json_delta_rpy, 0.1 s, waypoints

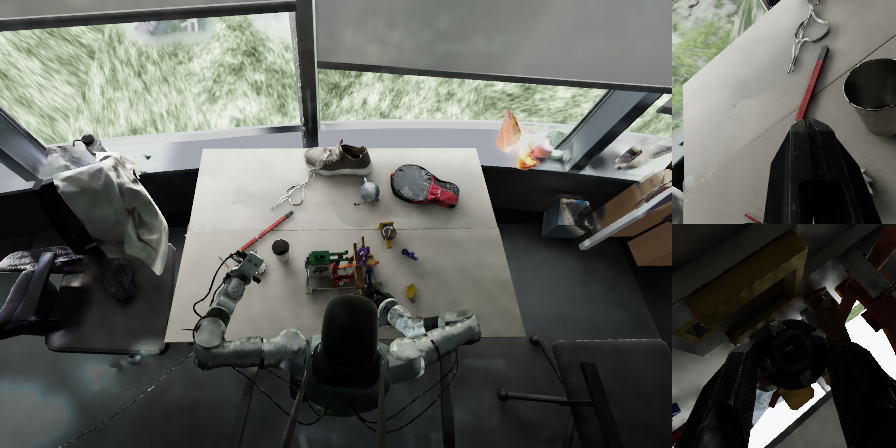R 243 -78 55, 65 51 -57, -10 79 60, 37. L 300 299 158, 90 -12 -42, -34 -80 -49, 0. Camera -92 37 1154, 46 1 -89, 7 -100 2

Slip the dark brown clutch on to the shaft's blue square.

{"right": {"position": {"x": 5.0, "y": 0.2, "z": 0.4}, "rotation": {"roll": -0.2, "pitch": -0.3, "yaw": -0.2}, "grip": 0.00}, "left": {"position": {"x": 0.6, "y": -0.3, "z": 0.7}, "rotation": {"roll": -0.2, "pitch": 0.1, "yaw": -0.5}}}
